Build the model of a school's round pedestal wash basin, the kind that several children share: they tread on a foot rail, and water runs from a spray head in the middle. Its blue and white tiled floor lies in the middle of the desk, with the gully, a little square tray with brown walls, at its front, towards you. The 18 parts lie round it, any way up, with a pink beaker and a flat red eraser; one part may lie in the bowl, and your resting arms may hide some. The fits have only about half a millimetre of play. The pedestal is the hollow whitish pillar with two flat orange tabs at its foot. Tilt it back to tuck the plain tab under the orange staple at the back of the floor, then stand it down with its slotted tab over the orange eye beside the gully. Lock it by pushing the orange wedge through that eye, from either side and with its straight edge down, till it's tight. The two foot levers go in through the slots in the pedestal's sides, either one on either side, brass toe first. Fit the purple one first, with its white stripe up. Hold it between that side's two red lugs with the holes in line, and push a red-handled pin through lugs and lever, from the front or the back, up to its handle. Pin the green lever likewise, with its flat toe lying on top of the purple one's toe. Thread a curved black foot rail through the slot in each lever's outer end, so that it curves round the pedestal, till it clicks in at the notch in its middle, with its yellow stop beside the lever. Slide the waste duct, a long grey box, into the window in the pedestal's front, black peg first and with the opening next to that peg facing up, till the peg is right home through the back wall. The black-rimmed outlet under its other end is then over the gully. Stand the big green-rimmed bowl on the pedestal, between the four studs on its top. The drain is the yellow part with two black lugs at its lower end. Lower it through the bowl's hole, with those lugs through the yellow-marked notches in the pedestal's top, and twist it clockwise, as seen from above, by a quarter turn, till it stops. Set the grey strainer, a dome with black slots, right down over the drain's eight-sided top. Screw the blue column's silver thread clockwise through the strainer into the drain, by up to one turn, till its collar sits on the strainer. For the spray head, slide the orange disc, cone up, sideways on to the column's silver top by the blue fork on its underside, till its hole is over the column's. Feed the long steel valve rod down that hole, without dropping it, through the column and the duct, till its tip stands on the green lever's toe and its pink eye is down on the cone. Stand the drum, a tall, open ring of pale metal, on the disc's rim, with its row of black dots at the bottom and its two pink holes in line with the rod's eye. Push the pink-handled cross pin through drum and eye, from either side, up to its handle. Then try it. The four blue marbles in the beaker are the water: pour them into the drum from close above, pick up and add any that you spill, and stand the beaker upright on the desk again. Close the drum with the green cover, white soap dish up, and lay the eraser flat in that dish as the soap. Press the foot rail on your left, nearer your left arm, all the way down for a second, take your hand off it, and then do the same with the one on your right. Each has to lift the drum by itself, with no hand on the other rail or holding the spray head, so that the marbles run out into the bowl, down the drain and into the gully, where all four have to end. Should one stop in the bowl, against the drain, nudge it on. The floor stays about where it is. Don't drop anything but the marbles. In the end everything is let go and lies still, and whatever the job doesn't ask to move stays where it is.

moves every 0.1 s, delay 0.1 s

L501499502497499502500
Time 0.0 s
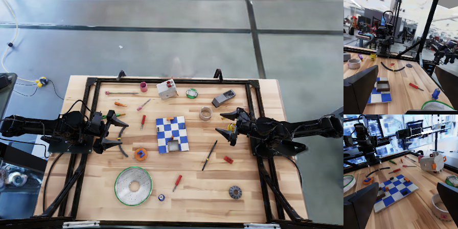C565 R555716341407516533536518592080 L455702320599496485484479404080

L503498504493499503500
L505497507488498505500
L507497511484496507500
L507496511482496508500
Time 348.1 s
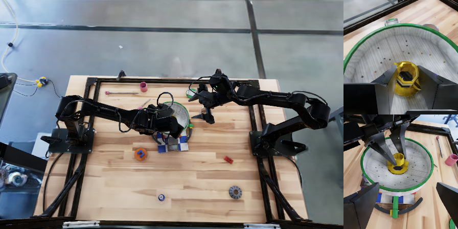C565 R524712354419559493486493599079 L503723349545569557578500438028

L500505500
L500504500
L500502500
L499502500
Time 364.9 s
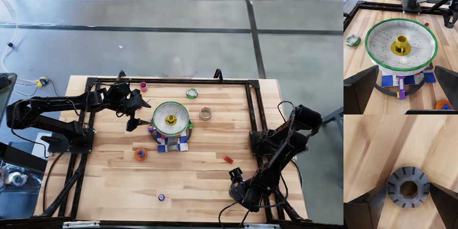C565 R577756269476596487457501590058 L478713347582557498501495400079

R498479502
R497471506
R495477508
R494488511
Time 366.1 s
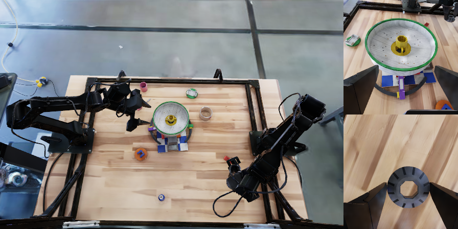C565 R571743279477597488460501592058 L478713347582557498501495400079

R494494508
R494494508500501501490
R493494508
R492492509499502500490
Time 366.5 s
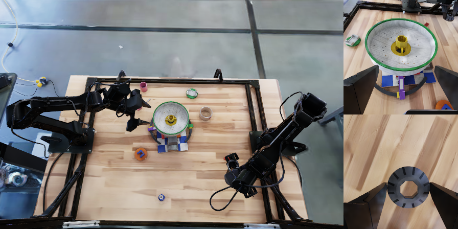C565 R569741283476596489462501592058 L478713347582557498501495400079

R491492510
R492492510
R492493510500501501490
R495495506
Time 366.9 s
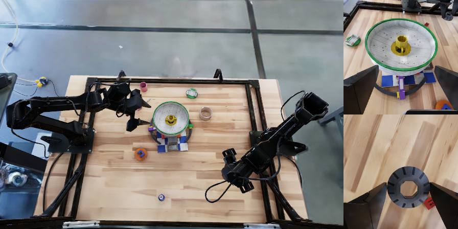C565 R566738287476597489463502593058 L478713347582557498501495400079

R494495506
R493493507500501500490
R490492509
R490492509500501500490
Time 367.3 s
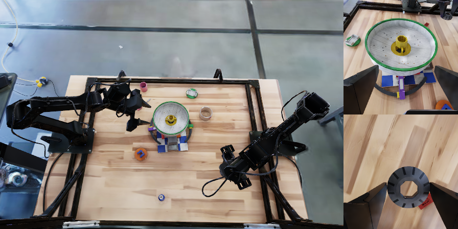C565 R563736290476596490465501594058 L478713347582557498501495400079

R491492510500502501490
R491492509
R495495506
R494494505499501500490
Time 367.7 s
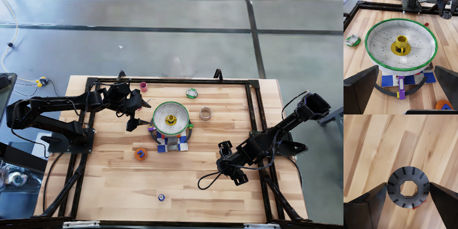C565 R560733294475596490466501594058 L478713347582557498501495400079

R492493507
R490492509500502500490
R490492509
R491492509
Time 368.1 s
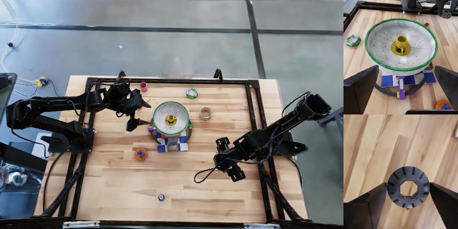C565 R557731297475596491469501595058 L478713347582557498501495400079

R490492509500501501490
R494495505
R493495505
R492494507500501500490
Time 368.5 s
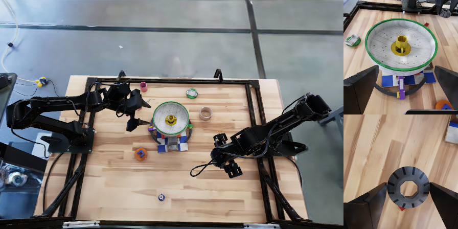C565 R554729300475596491470501595058 L478713347582557498501495400079

R489492509
R489492508500502501490
R490493508
R490492508499502500490
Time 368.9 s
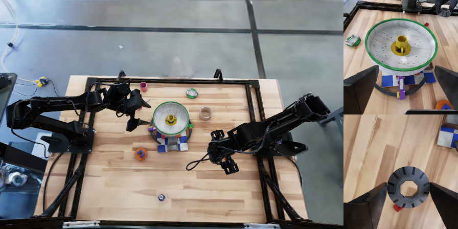C565 R550726303475596492472501596058 L478713347582557498501495400079

R494495505
R493495505
R492494507
R489493509500501500490
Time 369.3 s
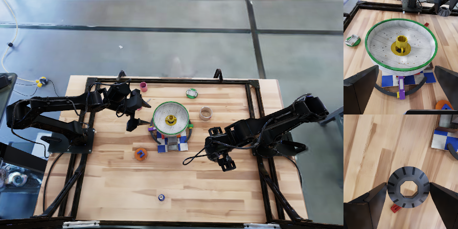C565 R547724306475596491473502596058 L478713347582557498501495400079

R489493508500502500490
R489493509
R490493509
R494495505
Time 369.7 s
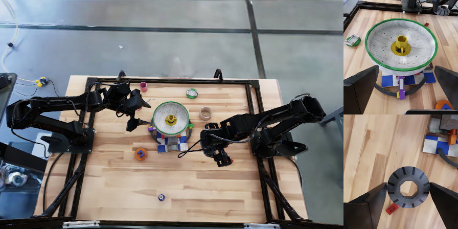C565 R543722310475596492475502597058 L478713347582557498501495400079

R493495505500501501490
R492495507
R489494509500502501490
R489494509
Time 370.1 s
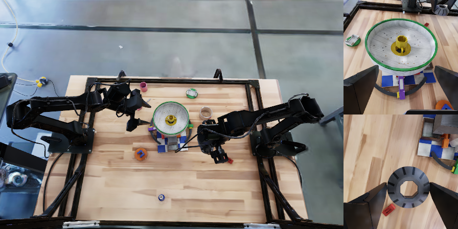C565 R540720313474596492476501597058 L478713347582557498501495400079

R489493509
R490493509500501500490
R493495505
R493496505
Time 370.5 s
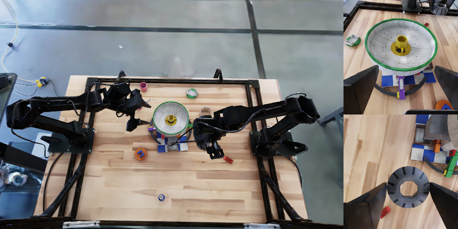C565 R536718317474596493478502597058 L478713347582557498501495400079

R491496507500501500490
R489494509
R489494509500501501490
R489494509
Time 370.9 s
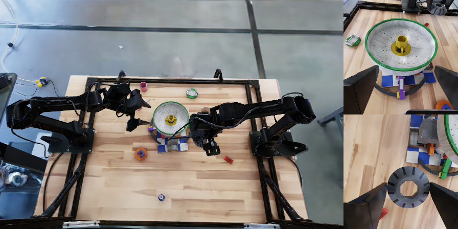C565 R533716320474596493479502598058 L478713347582557498501495400079

R489495509500502500490
R493496506
R493496506
R491496508
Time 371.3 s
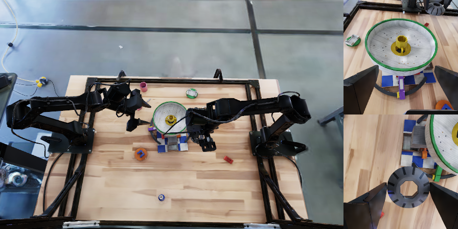C565 R530715323474596493481502598058 L478713347582557498501495400079

R489496510500501501490
R489496509
R489495509
R489495509500501500490
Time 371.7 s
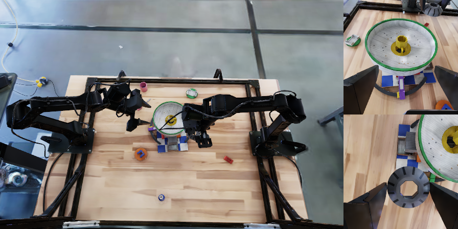C565 R526714327474596494482502598058 L478713347582557498501495400079

R493497506
R493497506
R492498508500501500490
R489496509
